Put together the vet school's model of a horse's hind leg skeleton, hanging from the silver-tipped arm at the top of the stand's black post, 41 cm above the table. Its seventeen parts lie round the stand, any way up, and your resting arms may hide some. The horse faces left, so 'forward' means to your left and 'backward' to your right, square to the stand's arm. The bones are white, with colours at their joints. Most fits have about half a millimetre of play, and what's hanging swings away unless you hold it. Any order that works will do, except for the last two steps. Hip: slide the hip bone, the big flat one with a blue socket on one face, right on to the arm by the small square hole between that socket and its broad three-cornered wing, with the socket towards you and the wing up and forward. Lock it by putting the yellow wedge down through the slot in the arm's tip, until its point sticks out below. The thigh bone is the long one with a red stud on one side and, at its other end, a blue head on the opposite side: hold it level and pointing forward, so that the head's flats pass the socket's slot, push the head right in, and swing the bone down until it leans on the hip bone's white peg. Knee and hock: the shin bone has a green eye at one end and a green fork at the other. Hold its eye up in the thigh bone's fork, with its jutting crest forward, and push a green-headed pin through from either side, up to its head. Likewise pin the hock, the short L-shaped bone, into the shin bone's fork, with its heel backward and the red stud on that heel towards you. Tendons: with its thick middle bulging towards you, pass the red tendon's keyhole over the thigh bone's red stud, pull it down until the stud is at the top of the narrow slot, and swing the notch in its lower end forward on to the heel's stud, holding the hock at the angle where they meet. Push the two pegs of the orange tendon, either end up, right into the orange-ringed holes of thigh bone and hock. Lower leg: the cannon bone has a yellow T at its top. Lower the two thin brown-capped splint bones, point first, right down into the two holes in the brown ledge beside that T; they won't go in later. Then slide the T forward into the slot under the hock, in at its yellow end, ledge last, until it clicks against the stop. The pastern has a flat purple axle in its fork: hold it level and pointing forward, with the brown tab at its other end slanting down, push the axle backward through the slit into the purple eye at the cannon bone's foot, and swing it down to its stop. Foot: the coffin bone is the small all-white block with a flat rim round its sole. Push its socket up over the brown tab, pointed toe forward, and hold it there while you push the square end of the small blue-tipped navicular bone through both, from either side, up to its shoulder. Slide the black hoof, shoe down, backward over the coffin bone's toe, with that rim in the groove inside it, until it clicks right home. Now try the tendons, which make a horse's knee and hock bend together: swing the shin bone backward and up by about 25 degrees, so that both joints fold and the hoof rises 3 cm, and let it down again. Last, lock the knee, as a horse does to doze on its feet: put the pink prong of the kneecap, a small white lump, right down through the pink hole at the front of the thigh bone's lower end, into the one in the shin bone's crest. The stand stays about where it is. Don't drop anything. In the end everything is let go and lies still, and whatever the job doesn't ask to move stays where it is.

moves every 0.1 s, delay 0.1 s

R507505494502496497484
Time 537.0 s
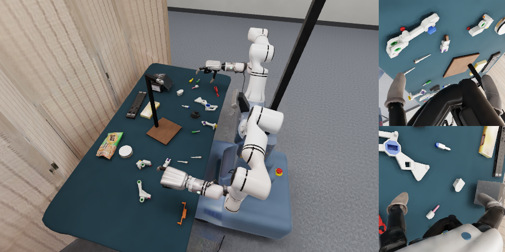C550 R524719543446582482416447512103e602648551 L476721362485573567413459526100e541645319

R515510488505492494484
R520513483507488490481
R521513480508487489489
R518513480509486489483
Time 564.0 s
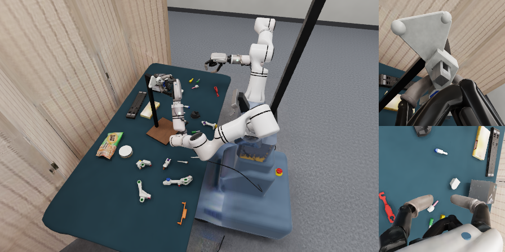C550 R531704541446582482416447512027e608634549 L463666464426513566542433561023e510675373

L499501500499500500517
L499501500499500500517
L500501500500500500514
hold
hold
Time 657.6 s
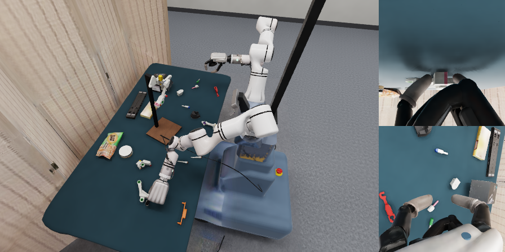C550 R531704542446582482416448512029e611633548 L447760353425564514482499402023e509674379

L500501502501500500488
L501501501500500500488
L501501501500500500488
L501495501
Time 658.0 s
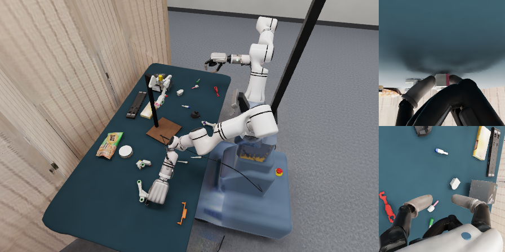C550 R531704542446582482416448512029e611633548 L446760353424564514482500402018e509674380

L501488501
L499470498
L499457497
L497469497
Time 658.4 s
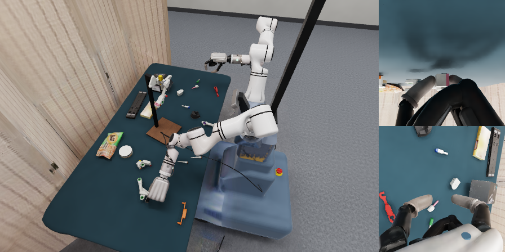C550 R531704542446582482416448512029e611633548 L447754354425564514482501402018e507669377

L497488498
hold
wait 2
R488502510499503498500 L499496494498505501490
R475504519498507496500 L499494488496510502490
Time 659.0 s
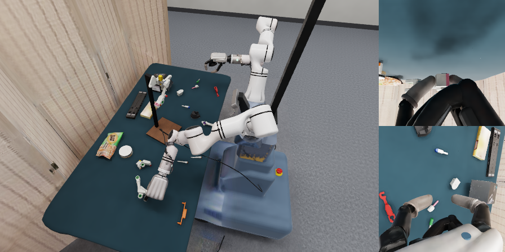C550 R531705542447583482415448512029e610633549 L446748354424563515481500402018e504663373

R460503522495510493500 L502493485495515502490
R453504520492511490500 L505494488496518502490
R452502509490510490500 L512495494497519501490
R455502497488509490500 L516497500498520501490
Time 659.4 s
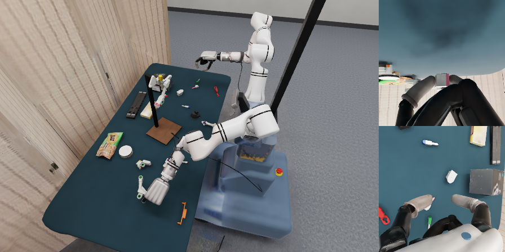C550 R515706550454587482413459528030e601628550 L448746350427562528460494408018e505659364

R459502482485508490500 L523497509501520502490
R462502474485507490500 L529497514503519502490
R467502463484505490500 L536493520505518503490
R470502457483504490500 L541489525506517505490
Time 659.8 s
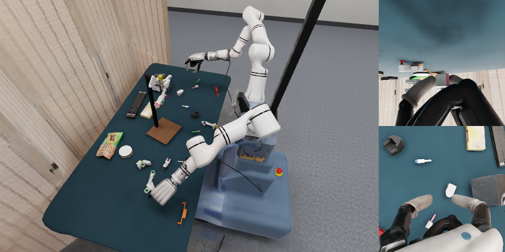C550 R499708543464588470413479544030e587622549 L458744355435558549437495422018e507658356

R475501450484502490500 L543481526507513508490
R478500447484502491500 L543474527509510509490
R482499444484501491500 L537463519508505512490e517526487
R485499443485500491500 L532456512507502515490e548535454
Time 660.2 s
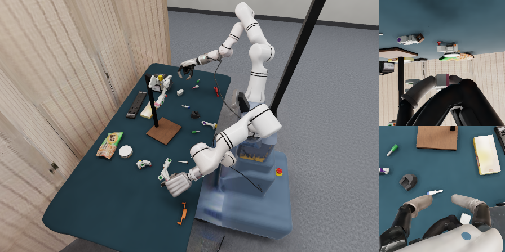C550 R490708524474584451413502549030e573617544 L474735366439543566425495434018e513664350

R488499442486499492500 L523452500504497518490
R490498442486500492500 L517445487505492521490
R494497441486499492500 L513443481502490522490e575523465
R496496441487498492500 L510449480500491520490
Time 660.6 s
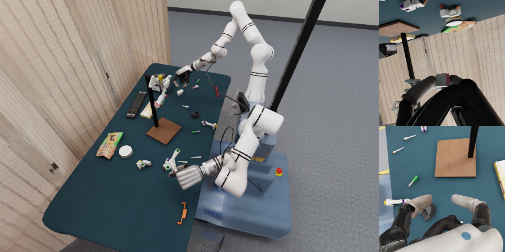C550 R486708504482576438414519548030e563614538 L482719368432528567427482434018e533675334

R499496441487498492496 L507456488497495519490
R501494441487498492500 L504459493493498518490e528506495
R504493441487498492500 L502466504491502517490
R504492441487498493500 L501471513490505515490
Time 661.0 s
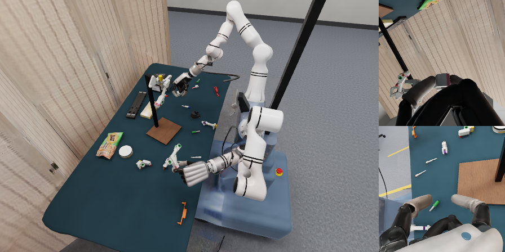C550 R485706478493563423417539540030e554611530 L484698363421510561441457432017e550680329

R507491442488497493500 L500480525489509513490e507504501
R509490443488497493500e485493478 L499485532489512511490e509504500
R511488443488497493500e487494478 L500495537489514508490
R513489444488497492500 L501499541489515507490
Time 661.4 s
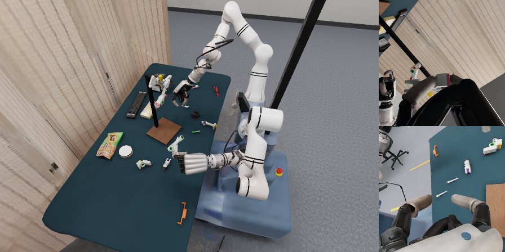C550 R488702456501550413420553529030e548609522 L484691373429508570442438448017e552682330

R512489451489498493500 L503506545488515505490e502505504
R512489458491498494500 L504510546488515504490e506506503
R507494476495498497500 L506516544488515502490
R503498491 L507519544488515501490
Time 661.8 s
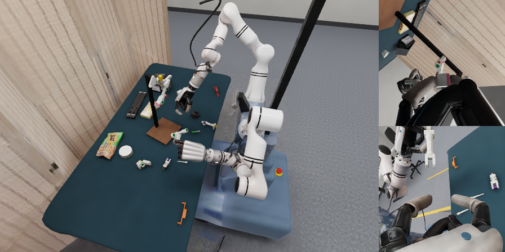C550 R492697438507537407424563519030e544608516 L485693390444516581438427472017e551683332

L507517536490513501490
L506514527492510501490
L504510517495506500490
L503507512497504500490
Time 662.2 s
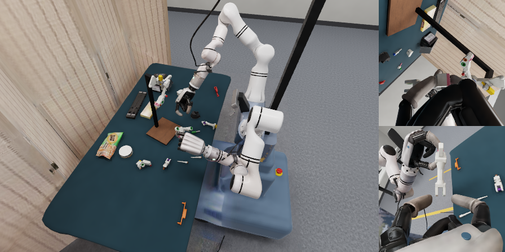C550 R492697437508536407425563518030e544608516 L487699402456526586436424491017e548684333

L502503506
L501501503
hold
hold
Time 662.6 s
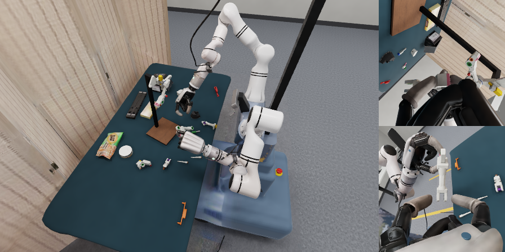C550 R492697437508536407425563518030e544608516 L488701405459529587436424495017e547684334

R501505488499501499500
R501510476498501498500
R503510470
R502508475
R502506481
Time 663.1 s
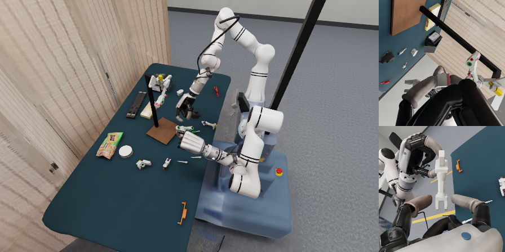C550 R493700430507534406426565518030e539612512 L488701405459529587436424495017e547684334

R501505485
R500504487
R501503488
R500502490
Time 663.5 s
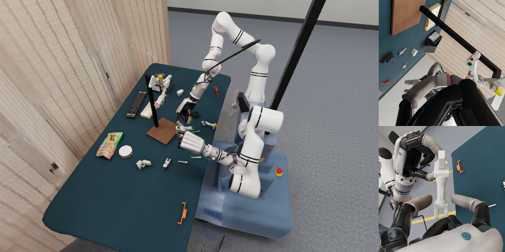C550 R494703423508535406426565518030e536616507 L488701405459529587436424495017e547684334

R500501492
R500501493
R500501492
R500501492
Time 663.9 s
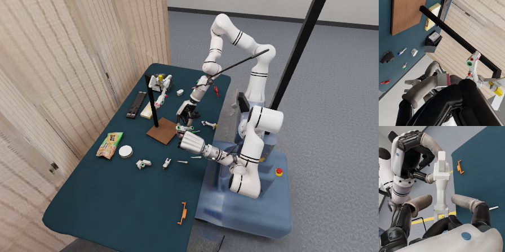C550 R494704420508535406426565518030e534617504 L488701405459529587436424495017e547684334

R500501493
R500500496500500501471
R500499498500500501471
R500499499500500500491
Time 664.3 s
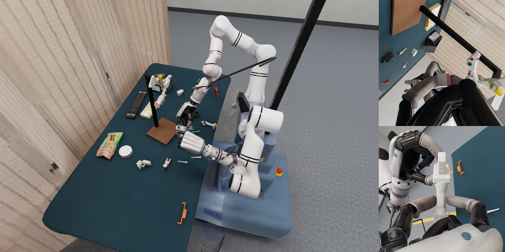C550 R494705418507535406426565518014e534618503 L488701405459529587436424495017e547684334

R500499499500500500491
R500499499500500500491
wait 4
L500500500500500500518
L500500500500500500518
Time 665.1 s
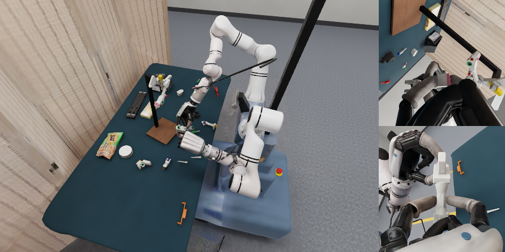C550 R494705418507535407426565518014e534618503 L488701405459529587436424495017e547684334

L500500500500500500513
hold
hold
hold
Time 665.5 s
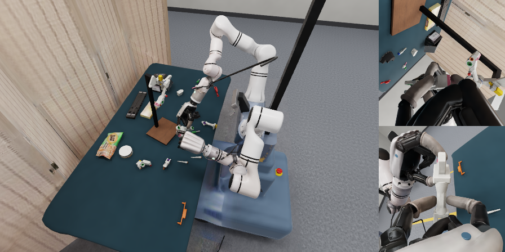C550 R494704418508534406426565518014e534618503 L488701405459529587436424495023e547684334

hold
L503499494
L505497489
L506495484
L506495484
L506496485
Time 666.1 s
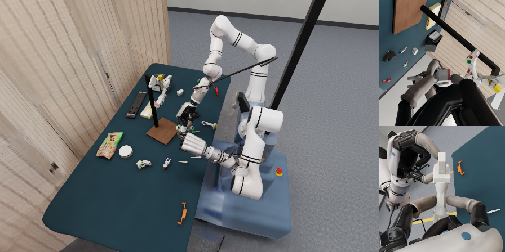C550 R494704418508535406426565518014e534618503 L490700401460529587436424495023e548682332

L503497491
L503497493
L503497493
L503498492e510495493
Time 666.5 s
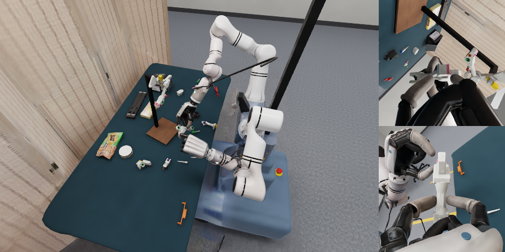C550 R494704418508535406426565518014e534618503 L492699398460529587436424495023e549680329

L503498492e510495494
L502498492
L502497493
L502498494
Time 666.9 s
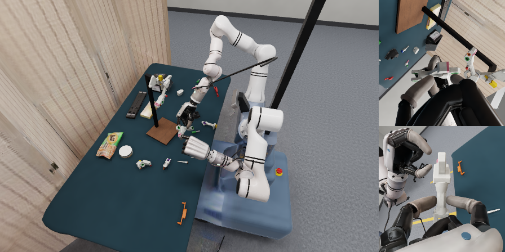C550 R494704418508535406426565518014e534618503 L493698396459529587436424495023e552678327

L501499496
L500500498
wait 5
L489509490501499499500
L478517481502498497500
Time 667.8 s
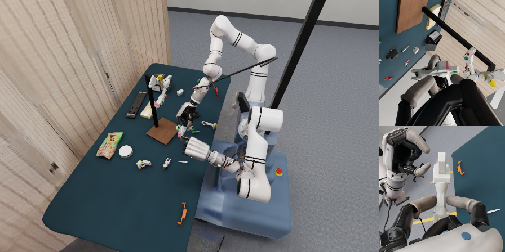C550 R494704418508535406426565518014e534618503 L493698394459528587435424494023e551677327

L466526475502496495500
L460532474502497494500
L463540490501501491500
L469544507501506489500
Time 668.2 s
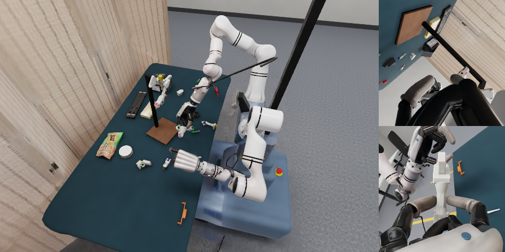C550 R494704418508535406426565518014e534618503 L480709385459528587429430489023e547677328

L484541531500512489500
L495536544497515491500
L507529551497519493500
L512525550496520494500
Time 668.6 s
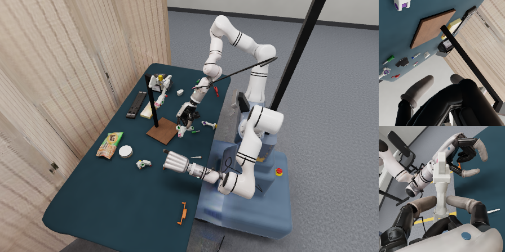C550 R494704418508535406426565518014e534618503 L474725397479533592419441503023e540679333

L517521548495520496500
L519519546495520497500
L521517541495520497500
L522515538494520497500
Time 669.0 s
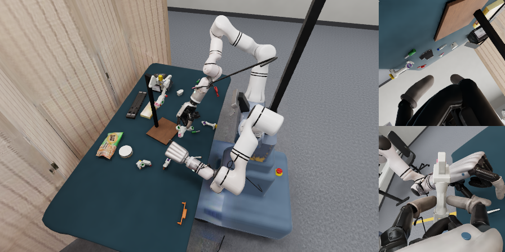C550 R494704418508535406426565518014e534618503 L481733415507539592420447529023e532680339

L523514535494520498500
L522514532494520498500
L521514528493519498500
L521513526493519498500
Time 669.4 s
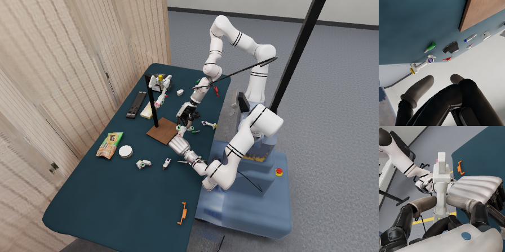C550 R494704418508535406426565518014e534618503 L490739428532545583430453553023e524677345

L519512523492519498500
L517512522492519498500
L514512520491519498500
L512512519490518498500
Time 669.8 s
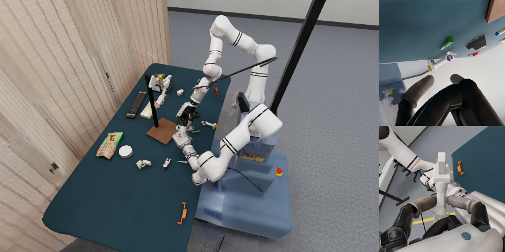C550 R494704418508535406426565518014e534618503 L498744437554551567444462574023e516673352

L507510519489517497500
L504509519488516496500
L498507522486515496500
L494505525484513495500
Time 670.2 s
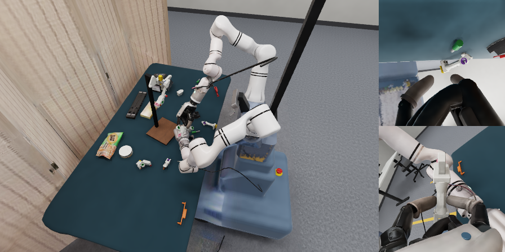C550 R494704418508535406426565518014e534618503 L501748445571555544461479590023e508666364

L489501528485509496500
L487498529486506498500
L495509518492503500500
L503519508498502502500
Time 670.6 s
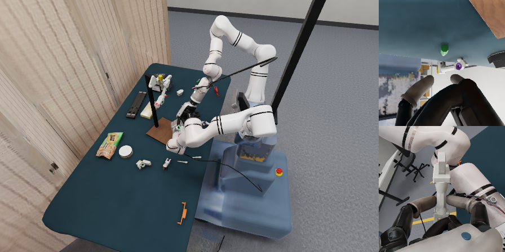C550 R494704418508535406426565518014e534618503 L497748455579556526470499595023e503659379

L509521501
L506514501
L502507501
L502503500
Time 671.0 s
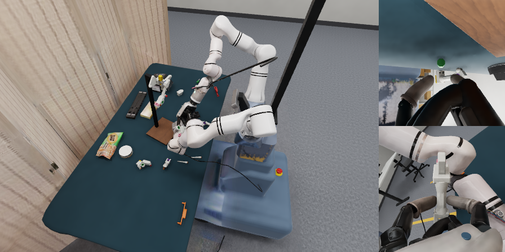C550 R494704418508535406426565518014e534618503 L498755456578557525471499596023e504663382

hold
hold
L508509503
L515518505
L517517505
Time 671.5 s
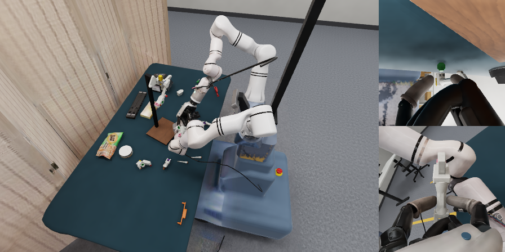C550 R494704418508535406426565518014e534618503 L500757456578558524471499596023e505665382

L514511505
L507505503500499499491
L504502501500499499491
hold
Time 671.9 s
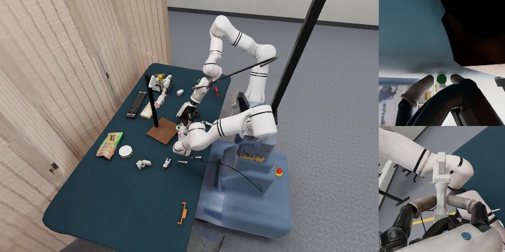C550 R494704418508535406426565518014e534618503 L505761458578557524471499596023e507669383

hold
hold
hold
L499501501
L500502501
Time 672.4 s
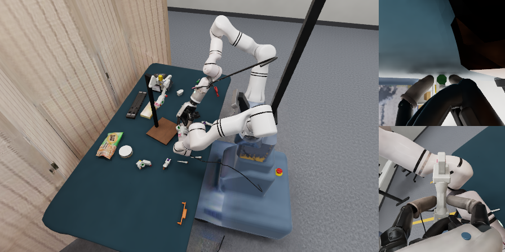C550 R494704418508535406426565518014e534618503 L505761458578557525470500595021e507669382

L500501500500501500483
L500501500500501500483
L500501500500500500495
L502500500500500500495
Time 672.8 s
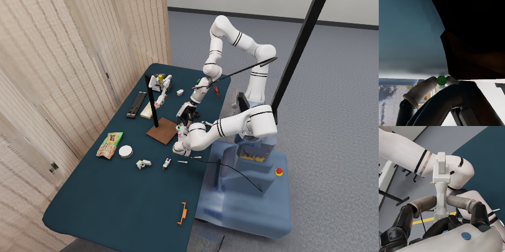C550 R494704418508535406426565518014e534618503 L504762458578557525470499595011e507669383

L501500500500500500495
L499494500
L499488500
L499471501
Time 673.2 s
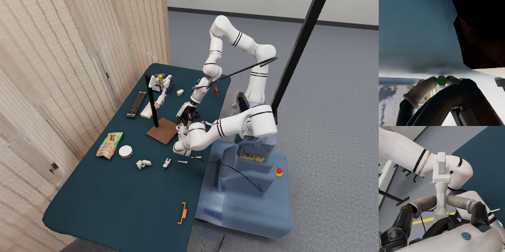C550 R494704418508535406426565518014e534618503 L505761458578557524471500596011e506667382

L498458501
L497470501
L498489500
hold
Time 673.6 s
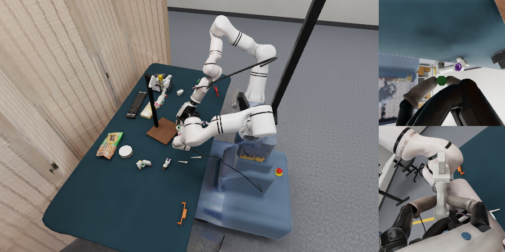C550 R494704418508535406426565518014e534618503 L504749458578557525470499595011e502657379

hold
hold
L498502484497498500495
L496505467495496499495
L494507451493493498495
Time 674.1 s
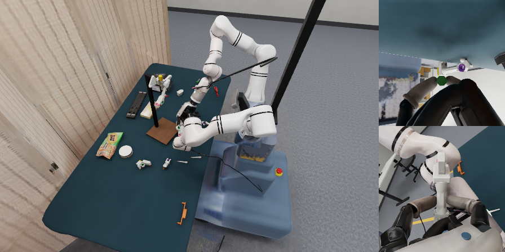C550 R494704418508535406426565518014e534618503 L504750454578557525469501595011e502655377

L495507443492491498495
L496505440492490498495
L497503439492489498495
L498499439492488498495
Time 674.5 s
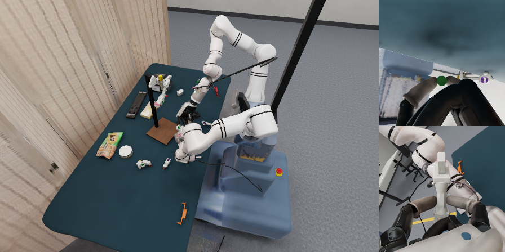C550 R494704418508535406426565518014e534618503 L503752432576558527459512590011e503650364

L498496440492486497495
L494490443493484498495
L490486445493482499495
L483480455495481500495
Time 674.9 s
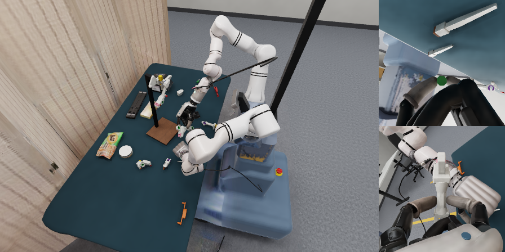C550 R494704418508535406426565518014e534618503 L501749409572560536442522579011e507641351

L478477463496480501495
L470474475498480503495
L466472482500480504495
L461469490501480505495
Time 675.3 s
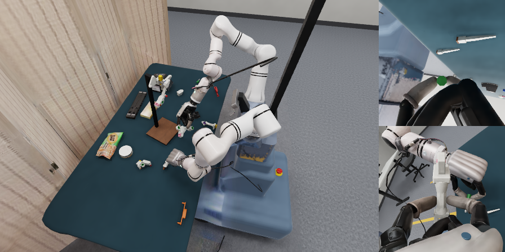C550 R494704418508535406426565518014e534618503 L493742396561563549425525561011e512631344

L459467493502480505495
L456464500504481506495
L455463503505482506495
L456460508506483506495
